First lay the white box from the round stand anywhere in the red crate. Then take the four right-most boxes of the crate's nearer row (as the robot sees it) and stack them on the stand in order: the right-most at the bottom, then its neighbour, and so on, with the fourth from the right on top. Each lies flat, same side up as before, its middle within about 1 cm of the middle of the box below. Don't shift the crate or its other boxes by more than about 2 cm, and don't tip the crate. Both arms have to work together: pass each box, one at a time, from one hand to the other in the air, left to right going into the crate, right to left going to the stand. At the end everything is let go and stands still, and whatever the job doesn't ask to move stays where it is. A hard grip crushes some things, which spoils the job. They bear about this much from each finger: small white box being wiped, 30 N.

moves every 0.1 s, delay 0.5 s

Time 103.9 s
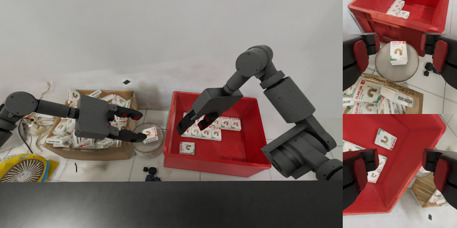C555 R524678353464593499414466461106e594599298 L459674354572567518521504402106e356610270 E500556

R535537509506478491500e502502498
R536535508505478491500e502502498
R536532507505479491500e502502498
R535529507505480491500e502503497
R534526506503481492500e501502498
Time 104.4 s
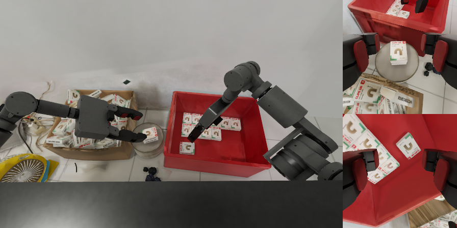C555 R538698358477597502433486427106e595600297 L459674354572567518521504402106e356610270 E500556

R530521506502483493500e500501499
R526517505502486493500e501501499
R522514504502489494500e502502498
R516510503501492496500e502502498
R510506502500495498500e501501499
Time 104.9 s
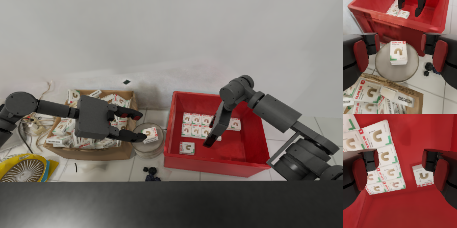C555 R556715362492600505465502406106e596602296 L459674354572567518521504402106e356610270 E500556

R504502501e502501499
hold
hold
hold
hold
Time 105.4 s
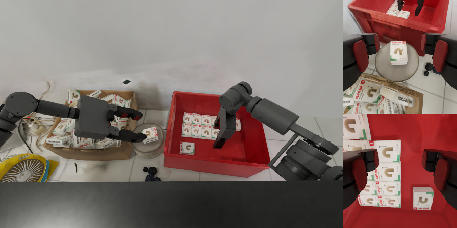C555 R568723364501600507485507401106e596602296 L459674354572567518521504402106e356610270 E500556

R500507500
R500513500
R500514500
R499509500
R499506500
R499506500
R500507500
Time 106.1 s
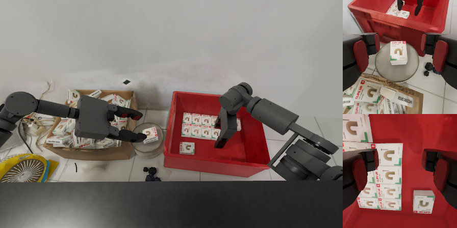C555 R569724365502600507487507401106e596602296 L459674354572567518521504402106e356610270 E500556

R500508500
R499505500
hold
R500501493
R501500487498500501500
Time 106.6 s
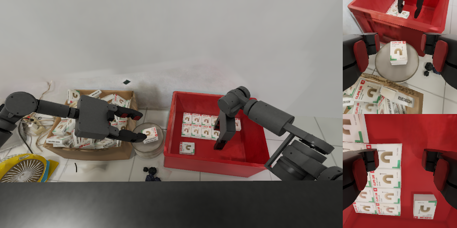C555 R569729365502600507487507401106e593601295 L459674354572567518521504402106e356610270 E500556

R503501483e517506496
R502500485e517506496
R502501487
R500500489498500500500
R500500487
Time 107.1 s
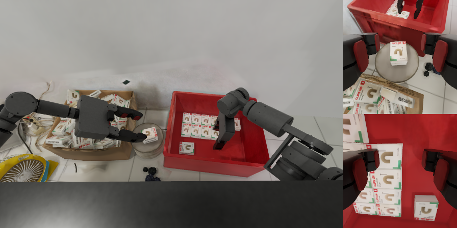C555 R569730365501600507487508401106e593602295 L459674354572567518521504402106e356610270 E500556

R500500485
R501501485498500500500
R501501487
R500500489
R501500489498501500500
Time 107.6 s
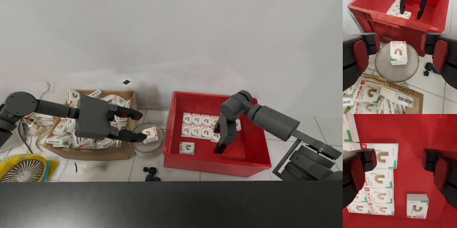C555 R568730359500600505488505401106e600605293 L459674354572567518521504402106e356610270 E500556

R501500490
R500500491
R500501492
R500501493
R500500495
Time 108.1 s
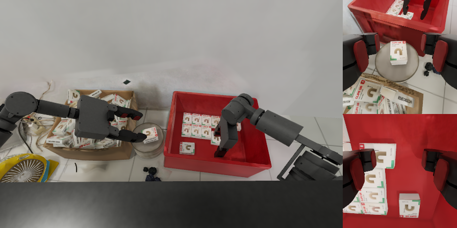C555 R568729353500600503488503401106e603608290 L459674354572567518521504402106e356610270 E500556

R501501497
hold
R500494499
R500488499
R501486499
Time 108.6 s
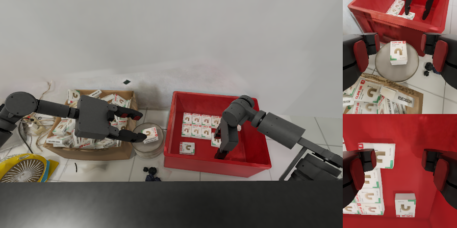C555 R568729349500600503488502401106e604609289 L459674354572567518521504402106e356610270 E500556

R500490500
R500496500
hold
hold
hold
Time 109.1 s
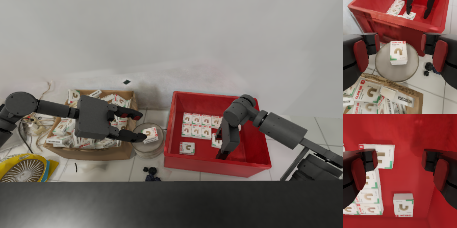C555 R569727348501600501487501401106e606609289 L459674354572567518521504402106e356610270 E500556

R500500504e498497504
R502500516500500501500e494492509
R503500529500499503500e490487514
R503499534501500504500e488484516
R502497532502500503500e489485514
R502497521e492489510
R500498510e497495504
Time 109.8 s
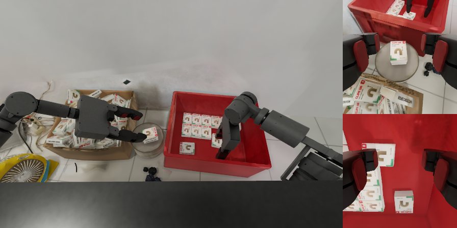C555 R569725349500600501486501401106e606608290 L459674354572567518521504402106e356610270 E500556

R499500503
hold
hold
hold
R500506500501501501500
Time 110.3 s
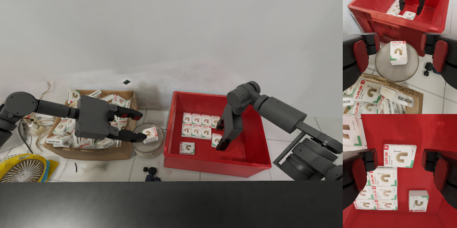C555 R571724362496600502487502401106e601601296 L459674354572567518521504402106e356610270 E500556

R499512500501503501500
R500515500500504500500
R499513501500503500500
R499512501501502500500
R499507501
R499506500
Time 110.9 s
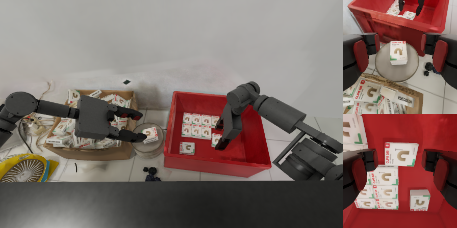C555 R570725362495600503486502401106e600601296 L459674354572567518521504402106e356610270 E500556

R500507500
R500504500
hold
R500500500500500500460
R500500500500500500460
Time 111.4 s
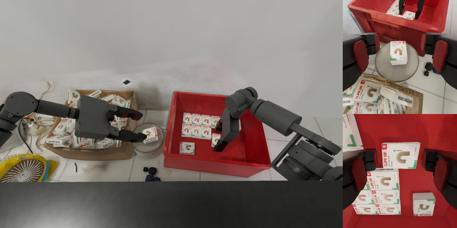C555 R570731363495600504481503402106e598602295 L459674354572567518521504402106e356610270 E500556

R500500501500500500460
R500501500500500500460
R499500500500500500460
R500500500500500500460
R500500500500500500460
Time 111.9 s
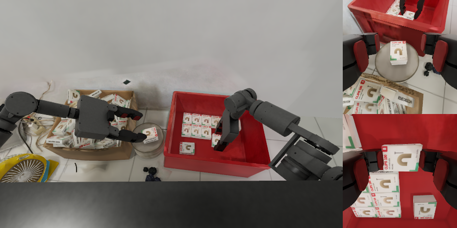C555 R570733363496600504481503402072e597602295 L459674354572567518521504402106e356610270 E500556

R500494500
R500489500
R501486500
R501486500
R501486500
R501487500
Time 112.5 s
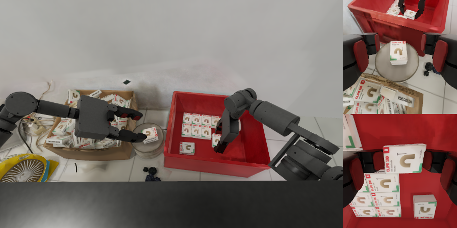C555 R570732363496600504481503402058e597602296 L459674354572567518521504402106e356610270 E500556

R501493500
hold
hold
hold
R498499500500501501490e500500500
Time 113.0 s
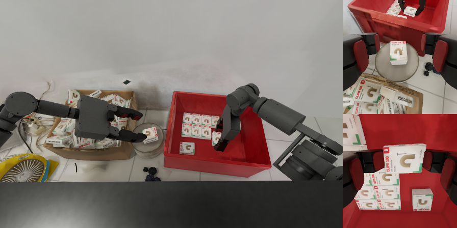C555 R569725363495600504482503402058e601602295 L459674354572567518521504402106e356610270 E500556

R491496499499503502490e499500500
R482492497499506503490e496500500
R472486496499509504490e495502499
R465481496498512506490e493502498
R460478494497515507490e490503498
R457474493497517507490e490504497
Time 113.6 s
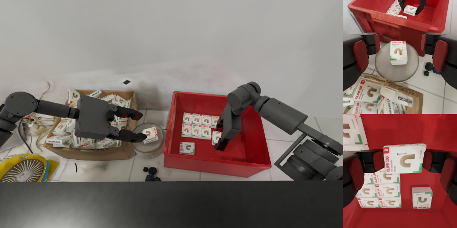C555 R569724363495600504480503402058e602602295 L459674354572567518521504402106e356610270 E500556

R456470493497518508490e489504496
R456467492496520509490e488505496
R458466492494522509490e487503497
R460464492493522509490e485502497
R464463492493523508490e485503496
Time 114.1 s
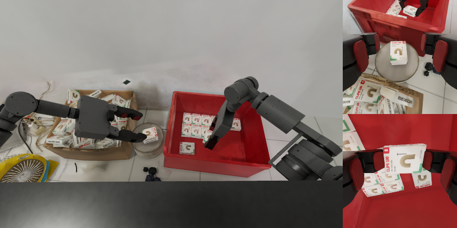C555 R553715360486599502460496409058e598603295 L459675354572567518521504402106e356610270 E500556

R468463491492523508490e485504494
R472465491492523508490e486504494
R477467491491523508490e487504494
R481470491491522508490e487504494
R485474491491520507490e487503495
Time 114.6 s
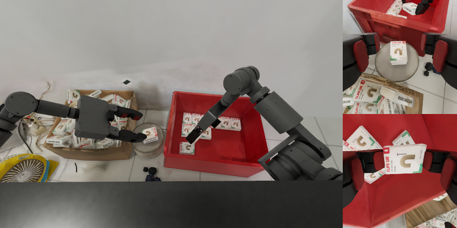C555 R531697356471596502430480432058e591604293 L459675354572567518521504402106e356610270 E500556

R488478491491518506490e488501496
R490481493492515505490e490500497
R493486494493512504490e491500498
R495490495494509503490e494500498
R498494497497505501490e497500499
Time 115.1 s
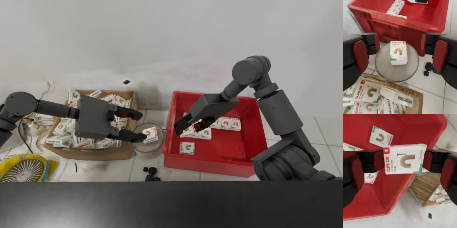C555 R518680352458591502413461470058e585606290 L459675354572567518521504402106e356610270 E500556

R499498499e499500499
hold
hold
hold
hold
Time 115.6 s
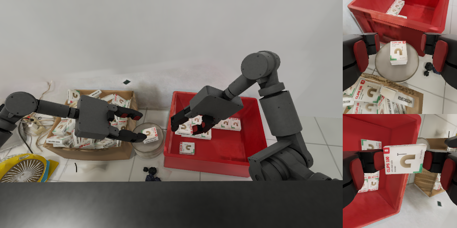C555 R515672348452588501412452496058e580607289 L459675354572567518521504402106e356610270 E500556

L508501499499500500500e506501505
L530503496495502501500e520503519
L557503491491505502500e540502537
L577498488491507505500e558497550
L585493484493509509500e570486556
L580486486497510514500e578472557
L567480492502510518500e579460551
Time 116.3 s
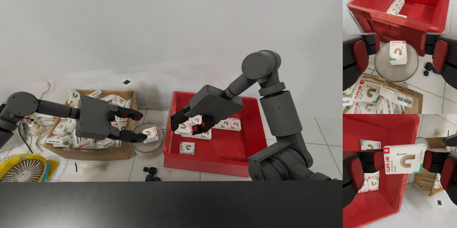C555 R514671348452588501412452497058e580607289 L461676354571568517521503402106e360609272 E500556

L550476501506507518500e572455539
L533476507508504515500e557460525
L517483507507502510500e535474513
L506493504503501504500e514489504
hold
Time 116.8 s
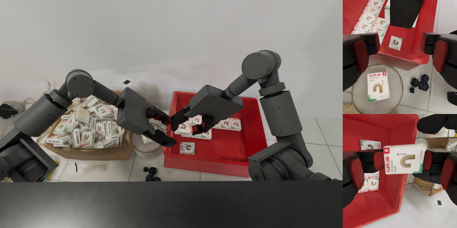C555 R514671348452588501412452497058e580607289 L500673346560580498507492401106e389604296 E500556

hold
hold
hold
L500500500500500500460
L500501500500500500460
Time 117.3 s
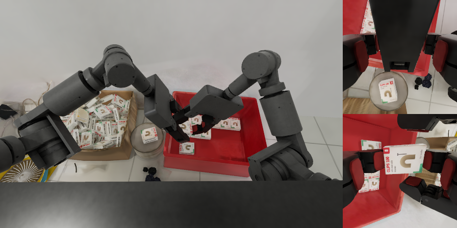C555 R514671348452588501412452497058e580607289 L512665348545589503502502400106e411589306 E500556

L499501500500500501460
L500500499500500500460
L500500500500500500460
L500500500500500500468
L500500500500500500469
L500500500500500500469
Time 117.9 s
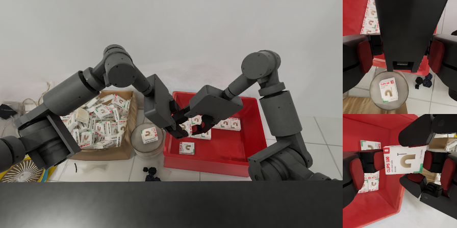C555 R514671348452587501413452497058e580607289 L512666348544590503502502400059e411589306 E500556

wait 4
R499500500500500500540
R498499500500500500540
R498499500500500500540
R496498499500501500515e515500505
R496498499500501500531e519500506
R497500499499500500506
R500494500
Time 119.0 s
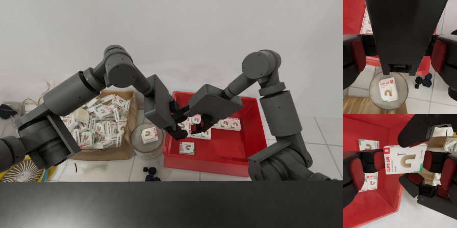C555 R513670349451587502413451497077e580607289 L512666348544590503503502400042e411589306 E500556

R504488500
R506487500e518496508
R506487500e522496509
R507487500
R506487499
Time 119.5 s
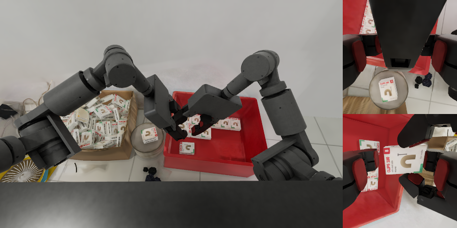C555 R513670348452588502412452497106e584606290 L511666348544590503503502400041e411589306 E500556

R505487499
R503489500e514495506
R501494500e514497504
hold
hold
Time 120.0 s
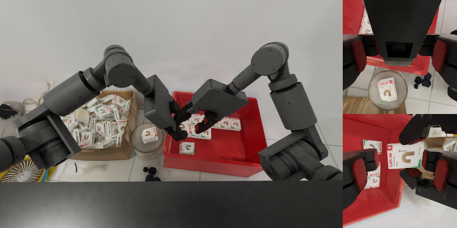C555 R517664348453588501412453497106e591604294 L512666348544590502502501400040e411589306 E500556

R498500500
R498500500
hold
hold
hold
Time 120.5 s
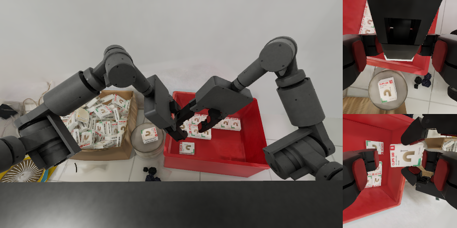C555 R519661348453588501412453497106e594602296 L512666348544590502502501400040e411590306 E500556

L498503500500500498490e494506498
L492511501498499494490e479520491
L482519504497496489490e461534482
L469524508499494485490e444544470
L453525512502493485490e436545458
L442523514504492488490e437537452
L439518514506492492490e443525453
L446513510507494495490e454515460
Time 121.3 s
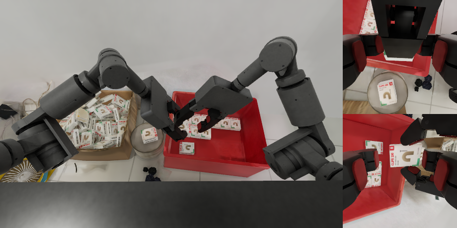C555 R519661348453588501412453498106e594602296 L510668349550586502504500400040e405594303 E500556

L465507505505497498490e472508474
L486503501e490502490
L498501500
hold
hold
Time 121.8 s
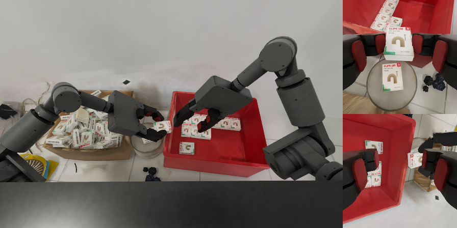C555 R519661348453588501412453497106e594602296 L484678356566574515517505402039e377612284 E500556

hold
L498502499e500501499
L494508499498500498490e499502496
L490515499497500496490e499504493
L487518499497500493490e499506489
L486517499497500492490e498506487
L486514501498498491490e499506488
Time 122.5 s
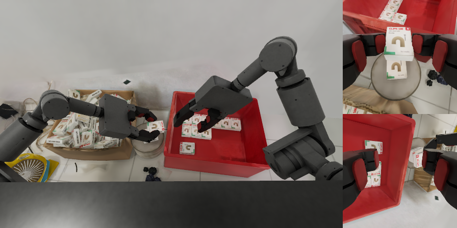C555 R519661348453588501412453497106e594602296 L477680356566573518518508402039e370614277 E500556

L487511503499497491490e499506487
L489508503500497492490e499505490
L493503503500498495490e499503494
L497501501e500501498
hold
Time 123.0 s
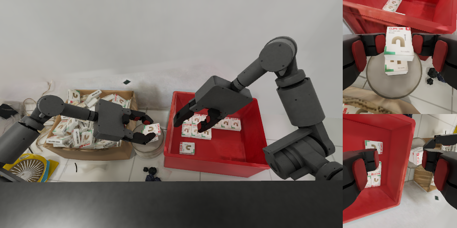C555 R519661348453588501412453497106e594602296 L471687356573567515518503402039e370616273 E500556

hold
hold
hold
L500502500
L500504500
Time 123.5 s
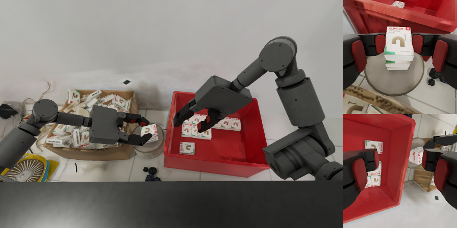C555 R519661348453588501412453497106e594602296 L467690357578560517522500402039e369617270 E500556

L500504500
L499505500
L499504500
L500504500500499499490
L500504500
L500504500
L499504500
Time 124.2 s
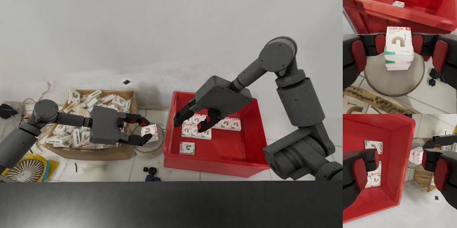C555 R519661348453588501412453497106e594602296 L467691357578560517522500402039e370617270 E500556

L499503500
hold
hold
hold
hold
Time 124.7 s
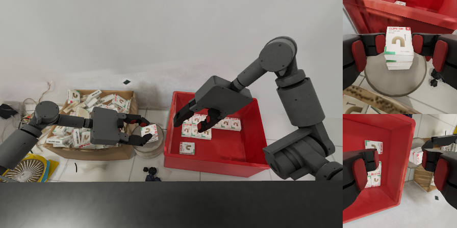C555 R519661348453588501412453497106e594602296 L467693357579559518523500403039e370618269 E500556

L500501500500500500540
L500501500500500500540
L500500500500500500540
L500500500500500500533
L500501500500500500540
L500501500500500500512
hold
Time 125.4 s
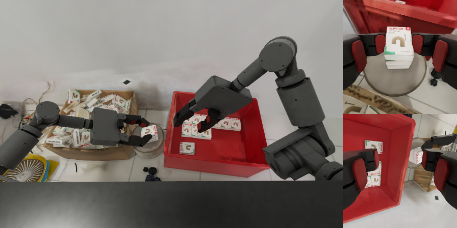C555 R519661348453588501412453497106e594602296 L467694357579559518523500403057e370618269 E500556

L500500500500500500506
hold
hold
hold
hold
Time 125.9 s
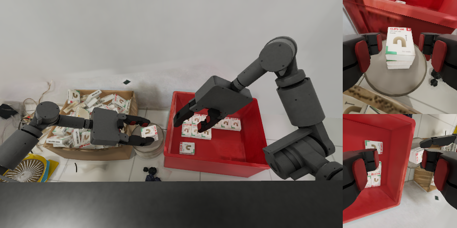C555 R519661348453588501412453497106e594602296 L467694357579559518523500403102e370618269 E500556

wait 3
L499495500e498499500
L494484500500501502500e492496500
L488472498501501505500e485493500
L484465496501501507500e480491499
L484465494501501507500e479489500
L486472492501500507500e482490499
L490482494501500505500e488494498
L496493497e495498499
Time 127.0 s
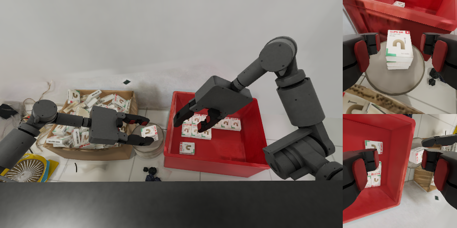C555 R519661348453588501412453497106e594602296 L466689357578560518522500402106e368617269 E500556

hold
hold
hold
hold
R500501500e501501499
